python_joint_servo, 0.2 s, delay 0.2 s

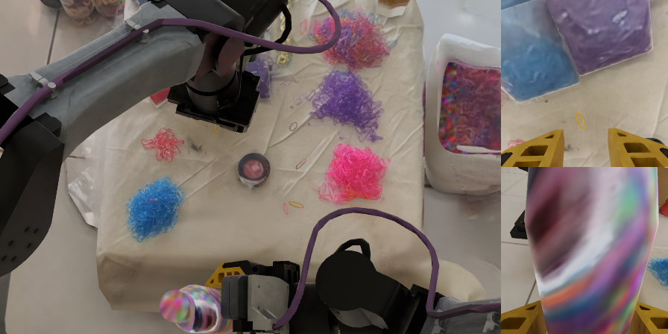R joints 66 100 18 61 -24 -13, 90 57 288, -2 95 -32, 100 5 7, 47. L joints -36 120 91 -58 0 -21, 331 70 261, 4 -3 -100, -26 -97 2, 26. Camera 1 3 1080, 31 3 -95, 6 -100 -1
right.servo_j([1.152, 1.738, 0.321, 1.059, -0.418, -0.230])
right.gripper.move(0.047)
left.servo_j([-0.624, 2.096, 1.592, -1.012, 0.006, -0.361])
left.gripper.move(0.026)

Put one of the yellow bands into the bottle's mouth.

right.gripper.move(0.004)
left.servo_j([-0.619, 2.147, 1.580, -1.014, 0.011, -0.351])
